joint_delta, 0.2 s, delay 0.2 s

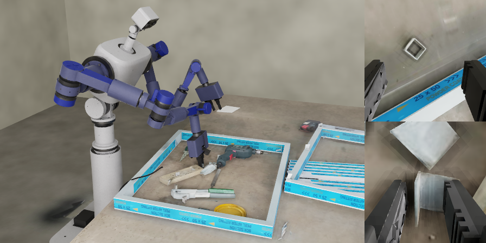R joints 6 103 -3 -64 59 82 84, 496 21 20, 17 -1 -99, -7 -100 0, 19. L joints 33 113 -83 -126 39 128 -54, 450 431 178, 41 15 -90, 88 -34 34, 40. Base. Camera 1034 -1620 871, -34 88 -34, 93 36 0

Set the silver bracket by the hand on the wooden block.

R500502499503500501500481 L500500500500500500500499
